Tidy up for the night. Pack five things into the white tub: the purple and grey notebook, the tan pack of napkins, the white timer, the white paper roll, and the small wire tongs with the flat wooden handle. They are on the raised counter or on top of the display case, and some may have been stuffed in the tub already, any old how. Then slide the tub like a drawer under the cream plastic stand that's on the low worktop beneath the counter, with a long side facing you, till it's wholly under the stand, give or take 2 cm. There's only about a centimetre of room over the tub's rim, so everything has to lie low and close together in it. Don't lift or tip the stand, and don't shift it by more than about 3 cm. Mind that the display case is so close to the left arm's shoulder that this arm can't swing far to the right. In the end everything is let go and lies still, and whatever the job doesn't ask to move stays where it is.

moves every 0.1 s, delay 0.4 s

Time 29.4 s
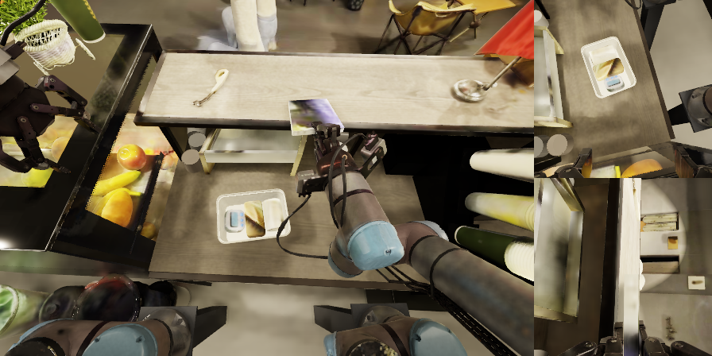C563 R534601337484522596496402521016 L423583304528596492475500403083

R452516451496446497490
R455528456496449497490
R458536460497452497490
R462546466497456497490
R465555470497459497483
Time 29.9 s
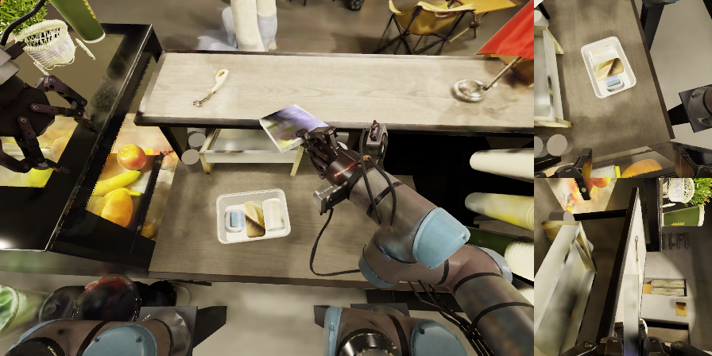C563 R522598325445528578483404522016 L423583304528596492475500403083

R465568473497459495481
R464579472496458494479
R462585472497456493485
R462591471497454492484
R466583473497458493484
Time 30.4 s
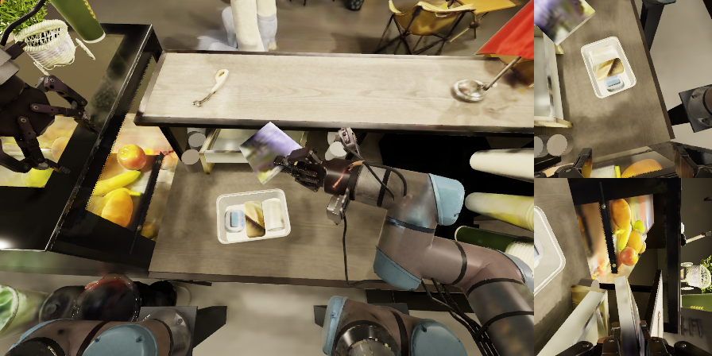C563 R509610314416535541468406514018 L423583303528596492475500403083

R471574476497463493490
R479552482498474496490
R487533488499484497490
R493518493499491499490
R496508496500496499490
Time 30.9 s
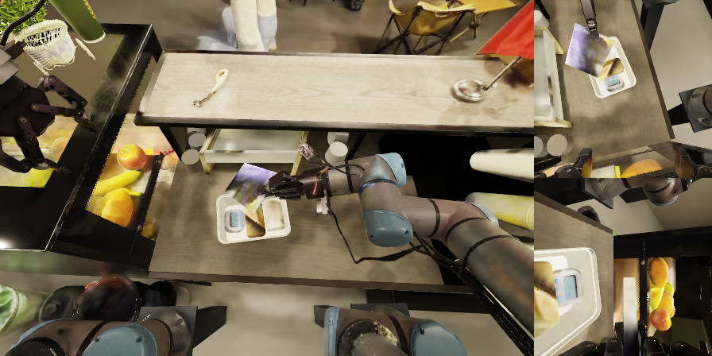C563 R499635307410543500457410501016 L423583304528596492475500403083

R498503498
hold
hold
hold
hold
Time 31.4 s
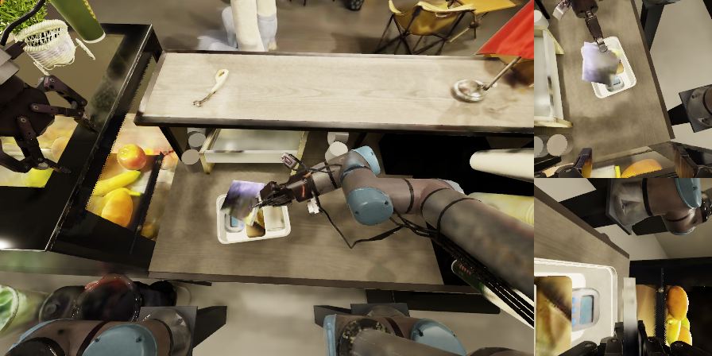C563 R495646303412545483455411495016 L423582304528596492475500403083

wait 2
R499500500499503500490
R498500499498506501490
R496500497497511501490
R495500495496516502490
R494500494494521502490
R493500493493525502490
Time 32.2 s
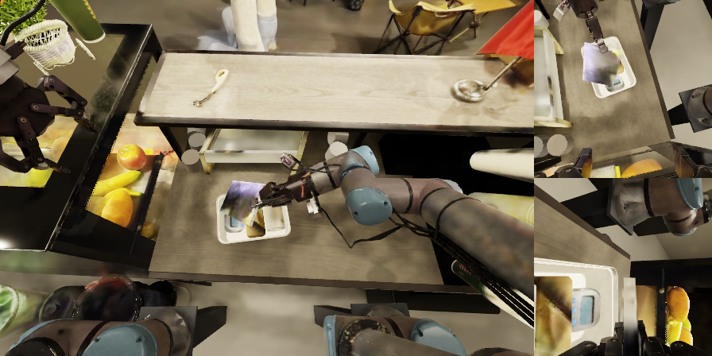C563 R494646303413546483455411495016 L423582304528596492475500403083

R492500492493526502490
R492499492493526503490
R491498490493526503490
R491499490493525503490
R491499490492526503490
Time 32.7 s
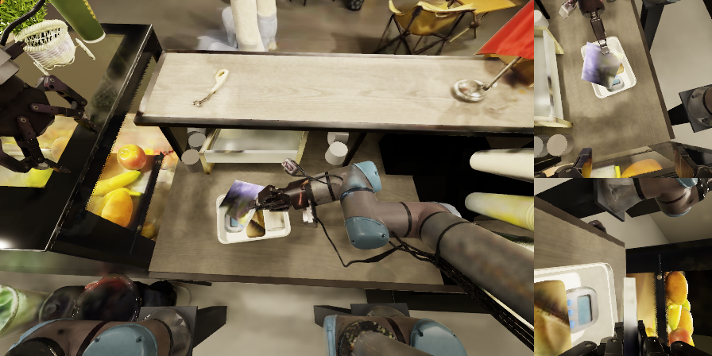C563 R493646302411545497455411507016 L423582304528596492475500403083

R492499490492527503490
R491499489491531503490
R490499488490535503490
R489499487489540504490
R488498487489543505490
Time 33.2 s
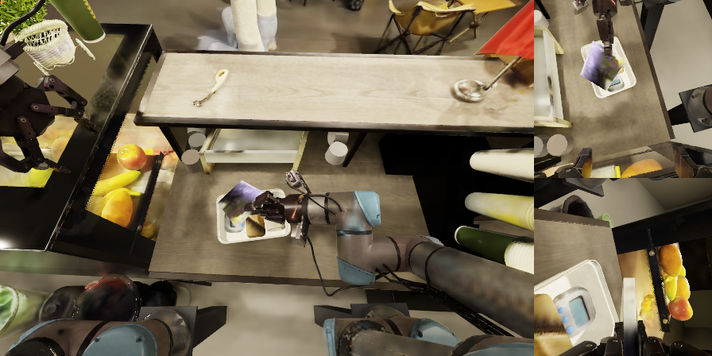C563 R490646300412543518461411524016 L423582304528596492475500403083

R490498488490541505490
R491497489491538505490
R494496492494527504490
R496497495496518503490
R498498497498510502490
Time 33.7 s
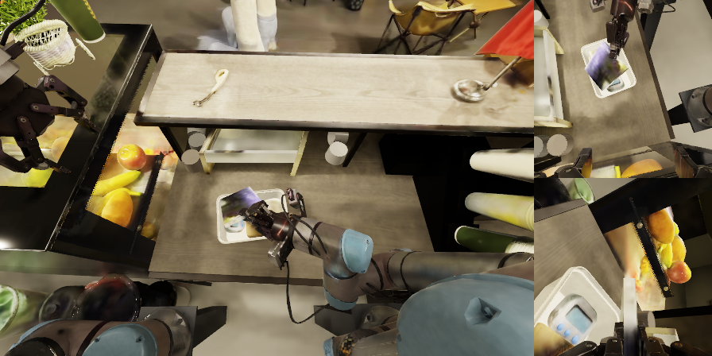C563 R487647297423546544475415546016 L423582304528596492475500403083

R499499498499505501490
hold
hold
hold
hold
